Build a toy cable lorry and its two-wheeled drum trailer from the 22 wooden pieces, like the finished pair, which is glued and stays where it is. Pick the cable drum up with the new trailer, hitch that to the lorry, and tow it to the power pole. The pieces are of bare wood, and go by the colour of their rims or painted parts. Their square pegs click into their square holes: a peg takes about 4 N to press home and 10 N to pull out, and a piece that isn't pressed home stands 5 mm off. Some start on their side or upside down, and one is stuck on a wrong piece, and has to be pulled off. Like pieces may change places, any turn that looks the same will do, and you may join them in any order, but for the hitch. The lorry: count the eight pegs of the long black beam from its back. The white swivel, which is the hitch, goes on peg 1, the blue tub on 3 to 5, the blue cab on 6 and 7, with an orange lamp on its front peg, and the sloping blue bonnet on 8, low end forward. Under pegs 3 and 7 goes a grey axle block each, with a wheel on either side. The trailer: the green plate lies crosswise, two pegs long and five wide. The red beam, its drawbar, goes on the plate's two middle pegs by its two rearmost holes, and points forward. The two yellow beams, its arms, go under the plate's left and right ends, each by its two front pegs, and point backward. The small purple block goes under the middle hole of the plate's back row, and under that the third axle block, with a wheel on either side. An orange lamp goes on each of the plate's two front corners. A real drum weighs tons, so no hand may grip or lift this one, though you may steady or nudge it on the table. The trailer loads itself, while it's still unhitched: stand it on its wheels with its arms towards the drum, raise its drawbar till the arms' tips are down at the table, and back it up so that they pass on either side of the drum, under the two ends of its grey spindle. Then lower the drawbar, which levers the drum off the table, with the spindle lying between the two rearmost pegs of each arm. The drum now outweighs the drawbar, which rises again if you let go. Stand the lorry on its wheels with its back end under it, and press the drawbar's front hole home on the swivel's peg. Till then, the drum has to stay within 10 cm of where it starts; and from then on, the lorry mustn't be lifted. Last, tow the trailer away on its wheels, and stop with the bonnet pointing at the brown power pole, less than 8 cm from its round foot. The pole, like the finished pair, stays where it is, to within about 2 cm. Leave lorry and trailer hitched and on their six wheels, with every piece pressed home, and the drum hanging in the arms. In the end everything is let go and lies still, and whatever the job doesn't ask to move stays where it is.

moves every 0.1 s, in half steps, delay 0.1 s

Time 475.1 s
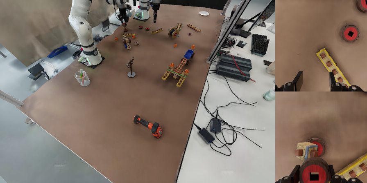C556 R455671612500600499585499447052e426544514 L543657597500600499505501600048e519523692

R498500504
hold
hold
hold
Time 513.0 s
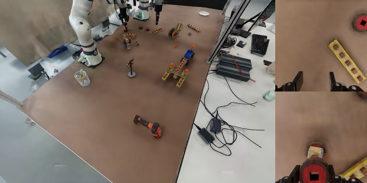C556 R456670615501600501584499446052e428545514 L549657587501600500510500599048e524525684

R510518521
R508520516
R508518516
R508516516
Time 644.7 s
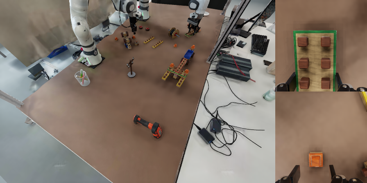C556 R484676574501600501541500409054e428537499 L655688586498600503441496581064e577569658

L494552505502500490490
L494552505498500491490
L494552505495498491490
L494552505492498494490
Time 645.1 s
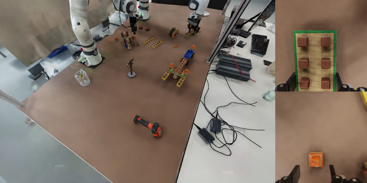C556 R484676574501600501541500409054e428537499 L655688586499600504442496581064e576569657

L494552505491498495490
L494552505493498498490
L494552505498498501490
L493552504
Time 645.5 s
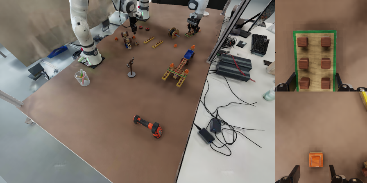C556 R484676574501600501541500409054e428537499 L655688586500600503442498581064e576568658

L493552504
L494552505
L494552505
L494552505
L493552504
L494552505
L494552505
R494490492 L495538504
R484480484 L497526503
R470458468 L498514501500500500490
R457440452 L498500501
R463442453
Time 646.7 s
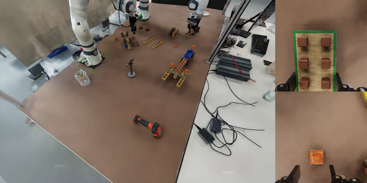C556 R482674573500600502540502408054e425535497 L655688586500600503442498581064e576568658

R457434442 L498486501
R452432436 L498470501
R456440441 L498466501
R457442439494500499500 L491440502501504502490
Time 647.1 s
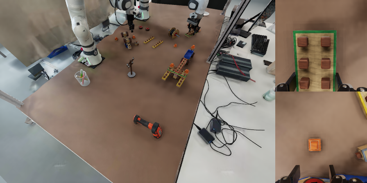C556 R477667569500600503540502408054e417530494 L655687585500600502441498581064e576568658

R458444441493500501500 L483418501501506502490
R466454450494498502500 L480420501501508502490
R473462458 L473408502501512502490
R479470465 L466404503501516502490
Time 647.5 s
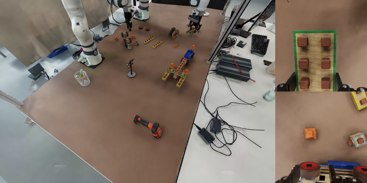C556 R473660563500600502539502408054e407526490 L655678584500600502443498582064e575565659

R480474470 L461400504501518502490
R484480474 L449400501501522502490
R488484479 L438404500501524502490
R492486484 L429408502503526500490
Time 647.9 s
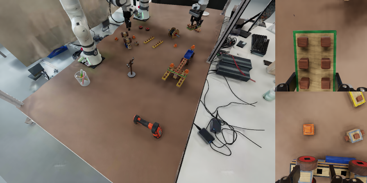C556 R471658561500600502540501408054e402525488 L652663581500600501451499587064e571558660

R491490486 L415426498503530500490
R493490488 L404442494503532500490
R495490491 L398454494503534500490
R498492494 L393470493504534499490
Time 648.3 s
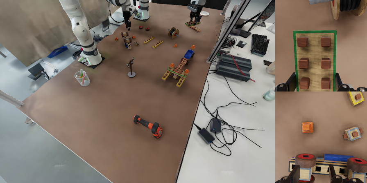C556 R470657560500600501540501408054e401525488 L643654576500600500463500593064e566552662

R499496496 L393482493504534499490
L394488495503534497490
L424492503502524496490
L429494502502524493490
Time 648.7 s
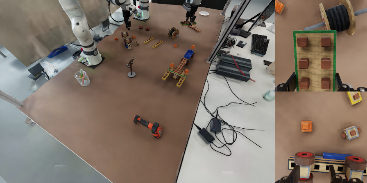C556 R470656559500600500540500409054e400525488 L628652571498600501477498597064e561547662

L428494498499526493490
L419494490499530493490
L436494496501524492490
L434494493499526490490
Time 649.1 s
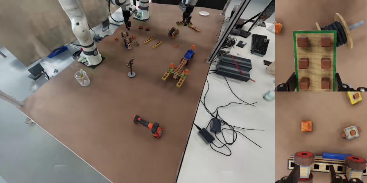C556 R470656559500600500540500409054e400525488 L615652567496600502490498599064e557545662

L431494490499528490490
L420496486498532491490
L440496493498524491490
L437494493498526491490
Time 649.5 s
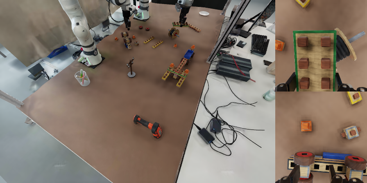C556 R470656559500600500540500409054e400525488 L606652563496600502500498600064e554543662

L434494493499528490490
L424494488498532488490
L441494492497524490490
L437494490497524490490
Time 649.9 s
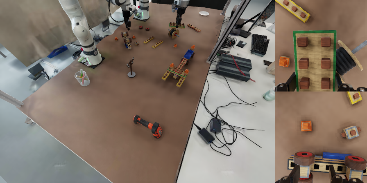C556 R470656559500600500540500409054e400525488 L596652560497600502512499599064e552542661

L434494490497528490490
L425494485497532490490
L443494491497524490490
L439494489497526490490
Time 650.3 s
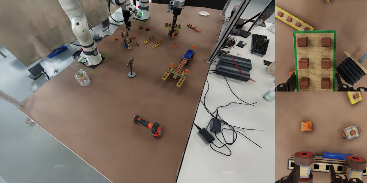C556 R470656559500600500540500409054e400525488 L585652555497600501523499597064e549542660

L436494489497528490490
L426496483497532490490
L444496489497524490490
L440502488497526490490
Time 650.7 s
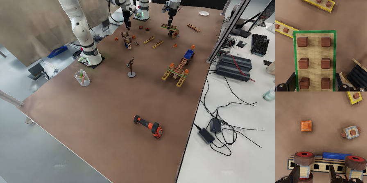C556 R470657559500600500540500409054e400525488 L573652551497600502536500593064e546541659

L437508484495528491490
L428514479495532491490
R503500503 L425532476496534493490
R503498503 L430552475496534493490
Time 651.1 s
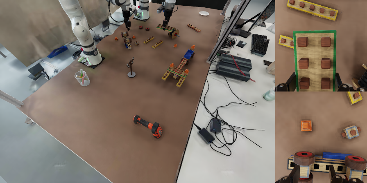C556 R470657559500600500540500409054e400525488 L562653548498600502547499588064e544542656

R503498503 L437566474496534493490
L452582477495530494490
L463584481495526494490
L474578485493522495490
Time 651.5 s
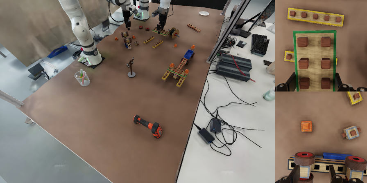C556 R470656559500600500540500409054e400525488 L554661545499600502558499582064e543545653

L485556489493518495490
L489544491495516494490
L492534494495514494490
L494528492495512494490
